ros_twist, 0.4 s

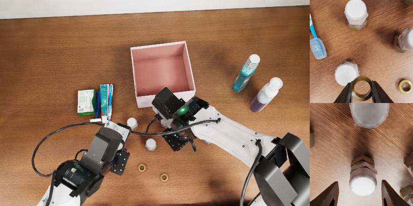R 236 -49 57, 2 2 -100, 59 -81 0, 44. L 201 134 86, 45 -20 -87, -41 -91 0, 20. Camera 18 17 894, 37 0 -93, -4 -100 -2

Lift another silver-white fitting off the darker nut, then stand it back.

right_twist: {linear: {x: 0.001, y: 0.000, z: -0.001}, angular: {x: -0.01, y: 0.00, z: 0.00}}
right_gripper: {position: 0.044}
left_twist: {linear: {x: 0.000, y: 0.000, z: 0.000}, angular: {x: 0.00, y: 0.00, z: 0.00}}
left_gripper: {position: 0.009}
